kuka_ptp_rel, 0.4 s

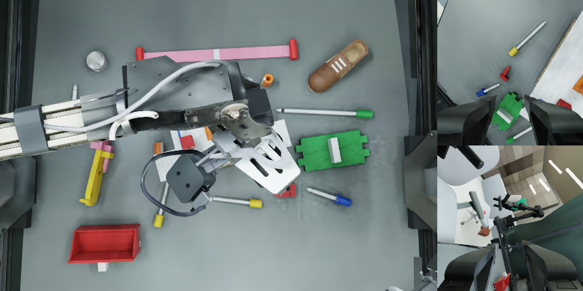R joints 45 -13 72 9 -60 -75, -234 -192 201, -62 78 -1, 27 23 93, 31. L joints 12 28 -27 -22 80 153, 33 -68 183, -33 -22 -92, 70 60 -39, 30. Camera 24 -4 714, 7 0 -100, 0 -100 -1

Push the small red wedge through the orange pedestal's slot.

R: PTP_REL {A1 -0.08, A2 -0.38, A3 -0.29, A4 0.29, A5 0.44, A6 -0.25}
R: GRIP(30.1)
L: PTP_REL {A1 -11.18, A2 2.16, A3 3.94, A4 18.41, A5 -12.79, A6 10.00}
L: GRIP(29.7)
